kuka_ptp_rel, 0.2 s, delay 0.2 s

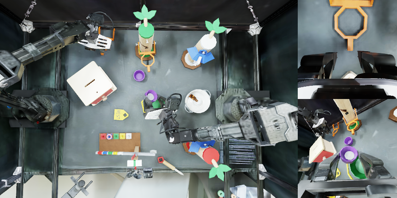R joints 17 16 26 109 -67 -19, 56 -38 114, 79 37 -49, 9 -86 -49, 56. L joints 48 13 17 3 57 -33, 287 216 55, 4 1 -100, -20 -98 -1, 36. Camera 2 -3 852, 6 -3 -100, 0 -100 3

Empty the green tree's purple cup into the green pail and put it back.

R: PTP_REL {A1 0.20, A2 0.06, A3 0.10, A4 -0.05, A5 0.51, A6 1.27}
R: GRIP(43.1)
L: GRIP(36.0)
